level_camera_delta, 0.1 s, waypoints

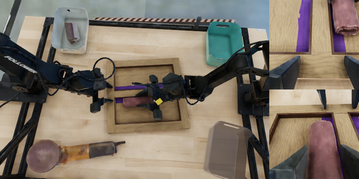R 26 756 241, -86 50 -6, -7 1 100, 38. L -94 761 273, 71 70 5, 7 0 -100, 55. Camera 795, 1 93 36, 100 -1 0

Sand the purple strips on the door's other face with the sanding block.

R530501502501500499462 L498502500500501503501
